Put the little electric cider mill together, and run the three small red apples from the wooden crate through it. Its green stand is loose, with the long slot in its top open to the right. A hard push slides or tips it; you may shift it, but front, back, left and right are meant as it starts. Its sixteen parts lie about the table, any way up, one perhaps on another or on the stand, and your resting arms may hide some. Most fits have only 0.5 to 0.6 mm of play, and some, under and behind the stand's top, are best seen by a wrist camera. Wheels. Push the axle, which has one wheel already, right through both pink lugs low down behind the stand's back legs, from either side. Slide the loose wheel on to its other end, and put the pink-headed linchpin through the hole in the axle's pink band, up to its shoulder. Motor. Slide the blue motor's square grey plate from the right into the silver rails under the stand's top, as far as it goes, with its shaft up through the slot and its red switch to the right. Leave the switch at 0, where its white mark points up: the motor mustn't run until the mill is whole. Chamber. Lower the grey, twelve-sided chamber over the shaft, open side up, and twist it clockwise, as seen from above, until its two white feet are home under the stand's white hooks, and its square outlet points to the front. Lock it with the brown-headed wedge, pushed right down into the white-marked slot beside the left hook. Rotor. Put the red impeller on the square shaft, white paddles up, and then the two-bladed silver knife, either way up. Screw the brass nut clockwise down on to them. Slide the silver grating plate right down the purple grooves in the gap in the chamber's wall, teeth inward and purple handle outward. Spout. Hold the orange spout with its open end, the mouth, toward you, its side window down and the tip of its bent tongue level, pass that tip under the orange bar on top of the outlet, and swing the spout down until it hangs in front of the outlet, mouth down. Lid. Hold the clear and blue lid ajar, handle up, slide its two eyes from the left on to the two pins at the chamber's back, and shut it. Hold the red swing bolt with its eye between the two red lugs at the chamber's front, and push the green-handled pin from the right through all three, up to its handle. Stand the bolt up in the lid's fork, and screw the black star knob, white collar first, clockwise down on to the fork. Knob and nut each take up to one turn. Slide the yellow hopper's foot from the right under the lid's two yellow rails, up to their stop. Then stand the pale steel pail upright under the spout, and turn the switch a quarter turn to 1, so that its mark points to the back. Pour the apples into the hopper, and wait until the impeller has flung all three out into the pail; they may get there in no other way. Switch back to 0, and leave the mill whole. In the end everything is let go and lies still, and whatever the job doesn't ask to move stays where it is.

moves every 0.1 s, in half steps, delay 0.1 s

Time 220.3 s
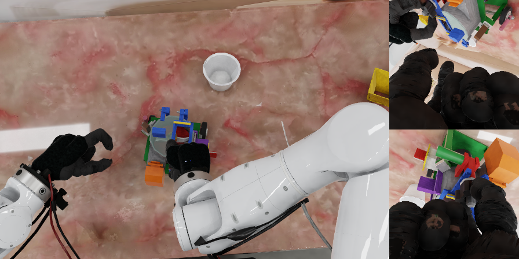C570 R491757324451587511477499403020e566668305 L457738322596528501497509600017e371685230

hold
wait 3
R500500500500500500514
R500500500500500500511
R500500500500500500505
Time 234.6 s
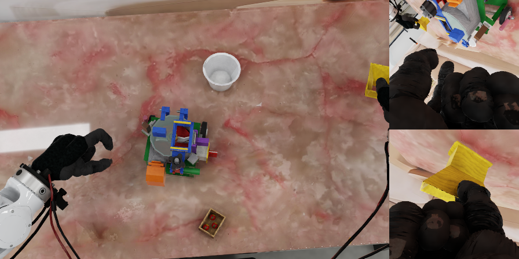C570 R618776375474582551480547414000e610685277 L457738322596528501497509600018e371685230

R393448460500448502500
R395444464500448502500
R391444464500446502500e521470468
R391442464502446502500e519476470
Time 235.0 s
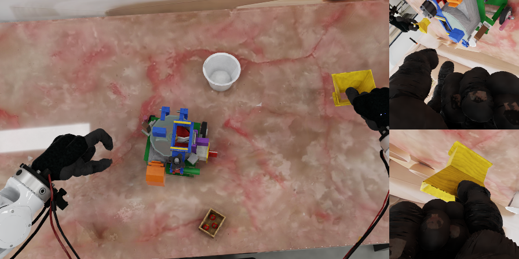C570 R595767366457583535515545412000e614677273 L457738322596528501497509600018e371685230

R395442466502450502500
R391444466500448502500
R387444465500446502500
R385444465502446500500
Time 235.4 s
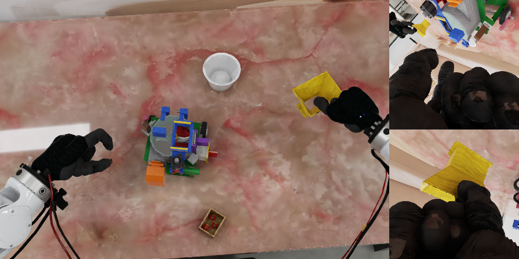C570 R573758357446583516546545423000e615672270 L457738322596528501497509600018e371685230

R383446465500444500500e486482521
R383446463500444500500e479486528
R381444467502446502500
R379450461500444500500
